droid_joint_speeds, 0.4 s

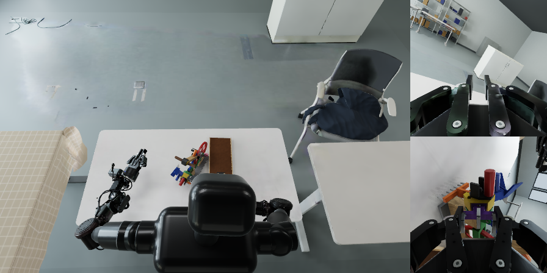R joints 33 -8 13 100 123 30 27, 333 69 112, 60 62 -51, 25 46 85, 50. L joints -8 39 -50 -69 85 24 -29, 469 335 170, 95 -31 0, -27 -82 50, 21. Camera -134 13 1267, 54 -1 -84, 1 -100 2

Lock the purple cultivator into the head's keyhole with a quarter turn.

[0.00, -0.01, 0.01, 0.01, 0.00, 0.00, 0.00, 0.27, 0.00, 0.00, 0.00, 0.00, 0.00, 0.00, 0.00, 0.76]
